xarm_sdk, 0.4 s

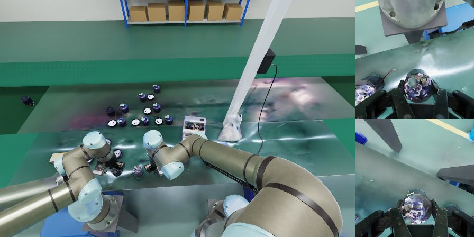R 205 40 92, 0 0 -100, -50 87 0, 56. L 203 286 66, 0 0 -100, 18 98 0, 56. Camera -120 -63 926, 63 2 -77, 4 -100 1
right.set_servo_cartesian([204.8, 40.4, 92.1, -180.0, 0.3, -150.1])
right.set_gripper_position(540)
left.set_servo_cartesian([203.4, 286.1, 66.4, 180.0, 0.1, 169.9])
left.set_gripper_position(542)

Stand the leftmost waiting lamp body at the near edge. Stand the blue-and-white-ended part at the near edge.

right.set_servo_cartesian([202.7, 37.6, 85.9, -179.9, 0.2, -150.1])
right.set_gripper_position(390)
left.set_servo_cartesian([203.5, 286.0, 62.1, 180.0, 0.1, 169.9])
left.set_gripper_position(385)
